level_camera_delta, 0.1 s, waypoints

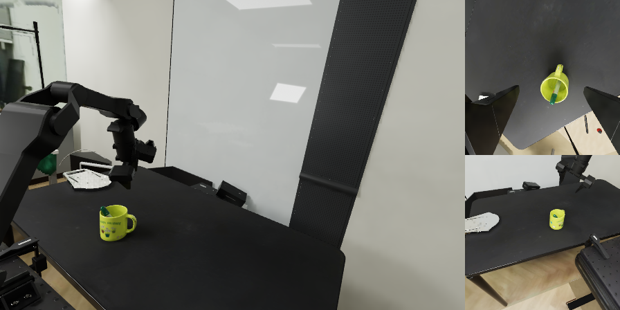R -294 315 701, 2 95 31, 16 30 -94, 86. Camera 553, 4 27 96, 99 -13 0

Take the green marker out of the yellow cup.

R440571516485525511500
